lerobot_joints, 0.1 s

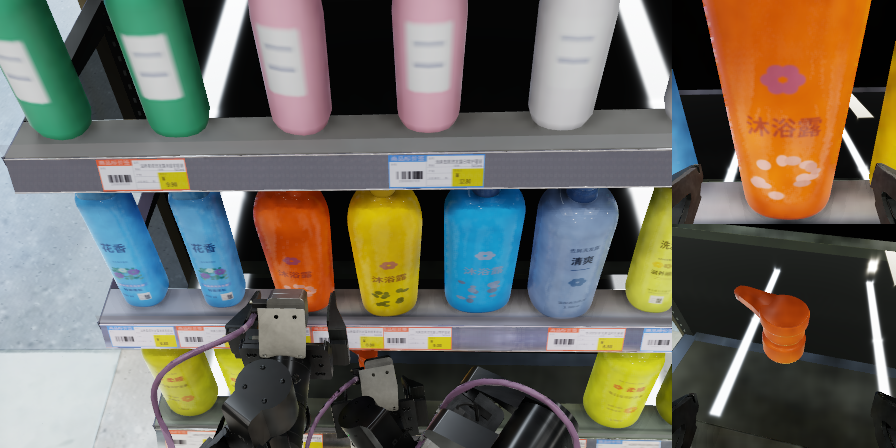R joints 56 120 43 44 39 21, 332 74 29, 89 19 -42, 22 -98 2, 89. L joints -34 37 34 2 -34 0, 275 156 343, 100 -1 0, -1 -100 0, 88. Camera -246 5 1077, 66 11 -74, 7 -99 -8
{"right_j1.pos": 55.8, "right_j2.pos": 119.7, "right_j3.pos": 43.0, "right_j4.pos": 43.6, "right_j5.pos": 38.9, "right_j6.pos": 21.1, "right_grip.pos": 100, "left_j1.pos": -34.4, "left_j2.pos": 36.7, "left_j3.pos": 34.4, "left_j4.pos": 2.1, "left_j5.pos": -34.1, "left_j6.pos": -0.1, "left_grip.pos": 98}

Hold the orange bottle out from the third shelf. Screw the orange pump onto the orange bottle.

{"right_j1.pos": 55.4, "right_j2.pos": 120.3, "right_j3.pos": 43.6, "right_j4.pos": 43.9, "right_j5.pos": 38.5, "right_j6.pos": 20.8, "right_grip.pos": 94, "left_j1.pos": -33.9, "left_j2.pos": 37.5, "left_j3.pos": 34.5, "left_j4.pos": 2.7, "left_j5.pos": -33.4, "left_j6.pos": -0.1, "left_grip.pos": 100}
